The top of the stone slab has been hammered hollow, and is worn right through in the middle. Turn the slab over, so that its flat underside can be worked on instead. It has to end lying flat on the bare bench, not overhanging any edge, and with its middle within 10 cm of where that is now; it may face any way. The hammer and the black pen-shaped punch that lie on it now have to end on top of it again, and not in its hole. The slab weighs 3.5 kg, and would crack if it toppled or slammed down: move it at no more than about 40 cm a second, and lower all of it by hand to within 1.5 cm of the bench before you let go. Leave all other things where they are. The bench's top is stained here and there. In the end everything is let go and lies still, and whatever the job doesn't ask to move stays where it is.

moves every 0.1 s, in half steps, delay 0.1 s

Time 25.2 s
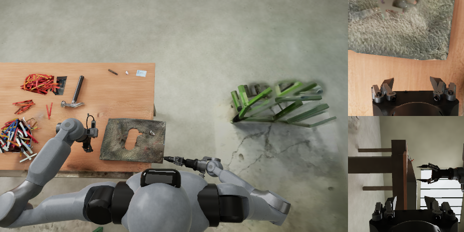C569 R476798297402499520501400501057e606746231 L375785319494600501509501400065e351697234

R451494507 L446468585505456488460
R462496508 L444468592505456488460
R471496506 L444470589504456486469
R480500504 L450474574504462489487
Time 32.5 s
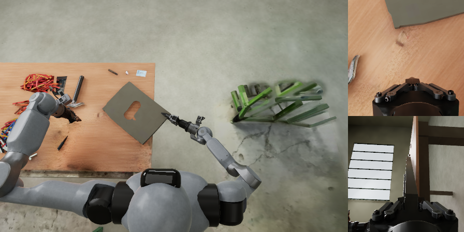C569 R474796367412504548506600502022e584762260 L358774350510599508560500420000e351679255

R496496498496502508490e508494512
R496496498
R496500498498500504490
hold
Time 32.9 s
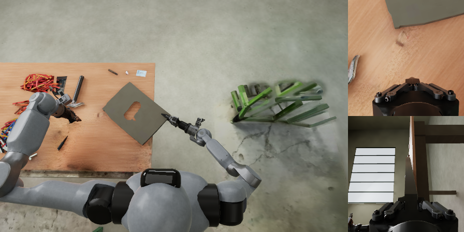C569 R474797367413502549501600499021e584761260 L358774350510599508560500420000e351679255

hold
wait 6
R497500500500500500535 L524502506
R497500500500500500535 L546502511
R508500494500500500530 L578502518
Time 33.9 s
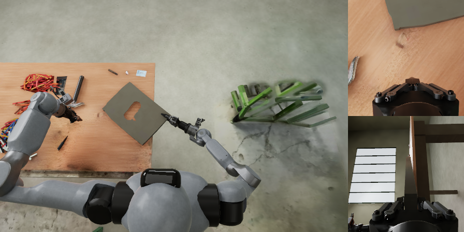C569 R474797367413501549500600498035e584761260 L360775350510599509561500421000e351678257

R518500490500500500511 L596504521
R536500480e538480492 L610506522
R546496474e547474487 L613506522
R560500465 L611506519
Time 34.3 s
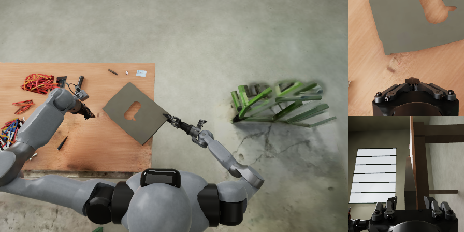C569 R478797364413501549500600498055e588759259 L381775356512599509561500421000e355671266

R566498460 L601506517
R572500458 L604508517e564428582
R571496461 L605510519e570442582
R558496467 L601520520
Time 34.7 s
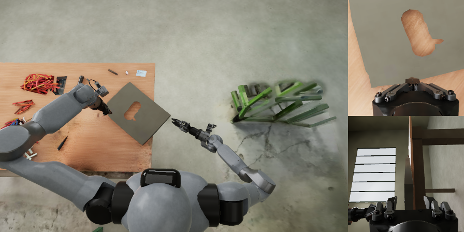C569 R492798356413501549500600498055e597754253 L404775362511599509561500421000e366655283

R546498474 L601532520
R531496481 L577542516e558494569
R525498487e523478499 L547548515e553496557
R512496492e516482507 L515546508
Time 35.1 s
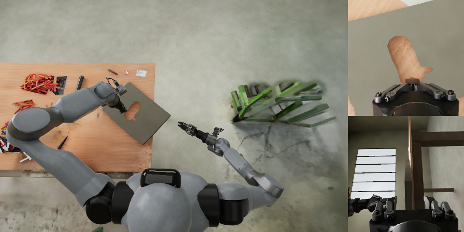C569 R501798351413501549500600498055e603749249 L423782366511599509560500420000e378652297

R503498497 L505540503
R499494498 L501520502e523496518
R500494500 L501506502e519488510
R500496500 L494500502
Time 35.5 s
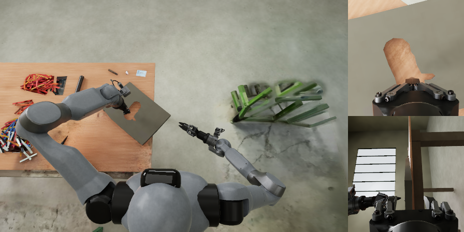C569 R502798351413501549500600498055e605747250 L425788367511599508560500420000e383653302

L496500501
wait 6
L497514500
L497528500
L496540495e528500524
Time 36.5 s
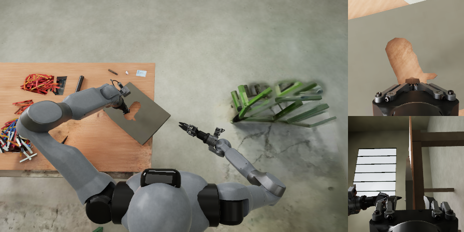C569 R502797351413501549500600498055e605747250 L424789368511599509560501420000e385653303

L499542496e537496529
L488536495
L486532493
L486520493e517496511
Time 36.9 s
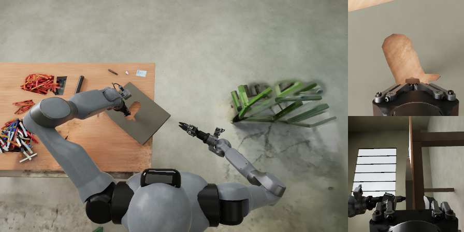C569 R502797351413501549500600498055e605747250 L424796367511599509560501420000e389653307

L485514492e521488509
L479504491
L481502490
L481500490
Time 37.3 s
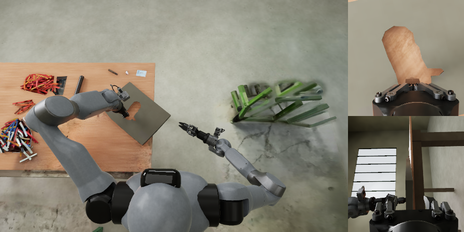C569 R502797351413501549500600498055e605747250 L421798366510599509560501420000e391652308

L480500488e505488496
L476500487e505486496
L471500485
L459502480
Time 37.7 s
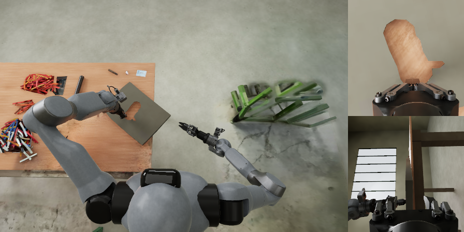C569 R502797351413501549500600498055e605747250 L418798364512599509560500420000e391651307

L444506474
L426510465497496505500
L415514459497496505500
L410514453495498507500
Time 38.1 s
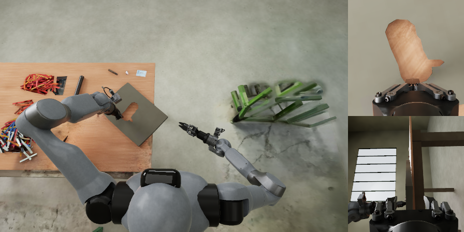C569 R502797351413501549500600498055e605747250 L411797363513599511560501420000e387649303

L409516448494498505500
L409514448494496505500
L409514448494496505500
L409514448495498504500
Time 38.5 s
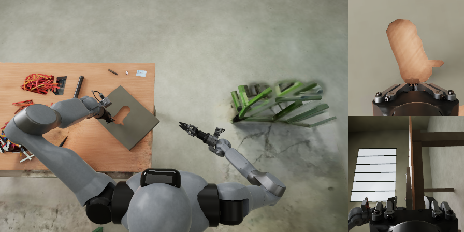C569 R502797351413501549500600498055e605747250 L398797357513599511560501420000e381649297

L409514451495496504500e459508461
L417514455495496507500e465510464
L427512460495496507500
L443510467495498504500
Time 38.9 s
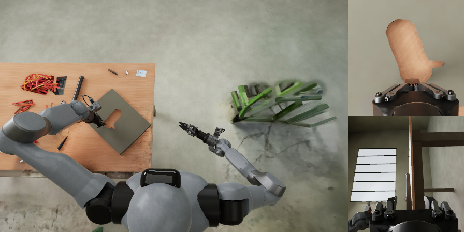C569 R502797351413501549500600498055e605747250 L385797351512599510560501420000e375649291

L453510472
L466510479497498505500
L473510481497496505500
L477510482497498505500
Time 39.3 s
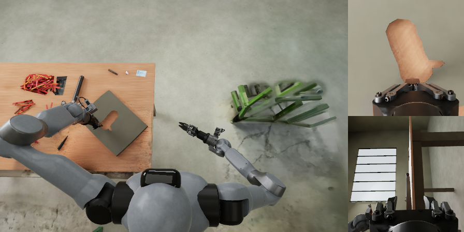C569 R502797351413501549500600498055e605747250 L381797349513599510560501420000e373649288

L477510482495498504500
L477510482495498504500
L477512482495498504500
L477512482497498505500
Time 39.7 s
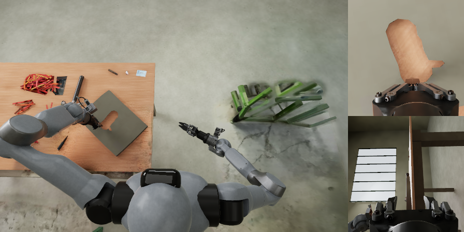C569 R502797351413501549500600498055e605747250 L381797349513599510560501420000e373649288

L477512482497498505500
L492496488495498504500
L506482495495498504500
L498448491
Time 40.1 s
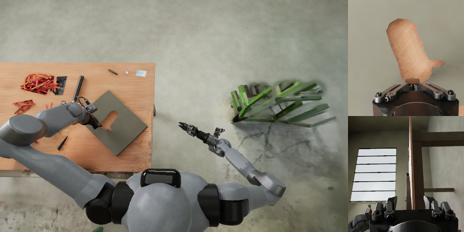C569 R502797351413501549500600498055e605747250 L381796349511599510561501420000e373648287

L494416490
L448434473509490495540
L413468450518478487540e435500374
L391498424516472484531e431522369
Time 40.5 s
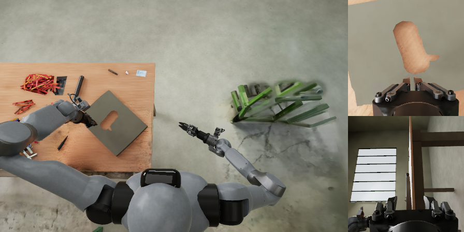C569 R502797351413501549500600498055e605747250 L374783345513598514564503423018e371641276

L394498430517476483512
L389498434517476486500
L381502430515474487500
L384502431515474487500
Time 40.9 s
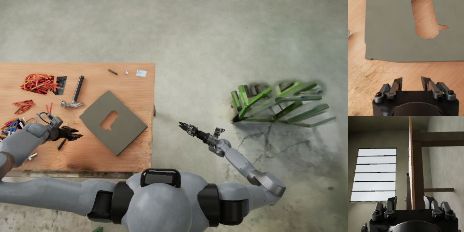C569 R502797351413501549500600498055e605747250 L353783331521593529577503436040e362644256

L380502429517474489500
L381502428518476487500
L380504426517474486500
L403510441511480491500
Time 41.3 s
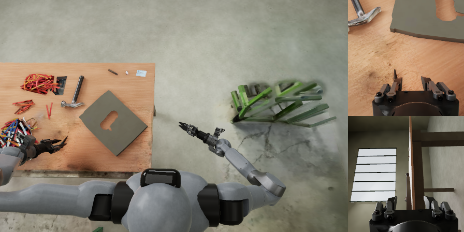C569 R502797351413501549500600498055e605747250 L330782318524585546587501451040e359648248

L427514457506486495500
L462522480505494496500
L478534487
L493522495
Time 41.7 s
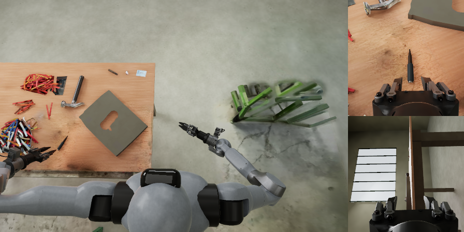C569 R502797351413501549500600498055e605747250 L318786310524582552591500458040e355656246

L499508496
hold
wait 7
L503506510
L508514519
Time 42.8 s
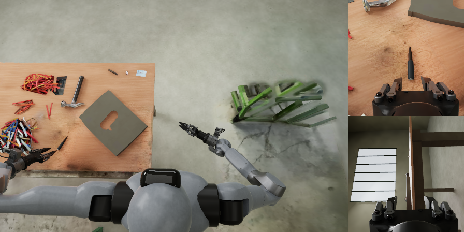C569 R502797351413501549500600498055e605747250 L317788310524582552591500458040e354658246

L516524534
L519530541
L518530540
L513528534
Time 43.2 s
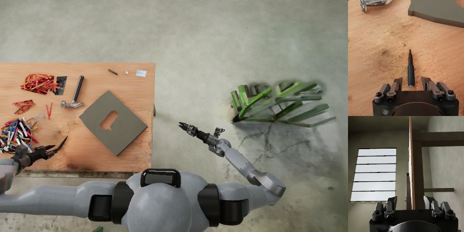C569 R502797351413501549500600498055e605747250 L320793316524582551591500458040e353662246

L508524522
L507520518
L503514513
L502512512
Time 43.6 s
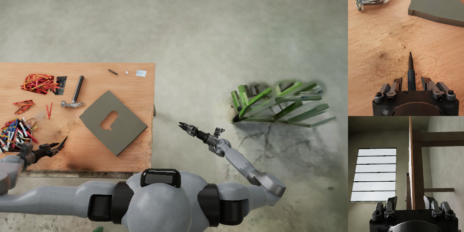C569 R502797351413501549500600498055e605747250 L322798319524582552591500458040e352667246

L498506507501498502460
L498502504500498500460
L503500500499500498473
L501500502500500500485
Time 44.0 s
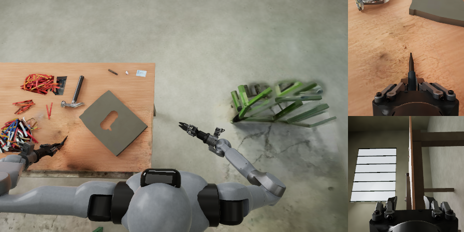C569 R502797351413501549500600498055e605747250 L322799320523582552591500459016e352668246

L501500502500500500485
L501500502500500500485
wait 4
L504476505
L509454508
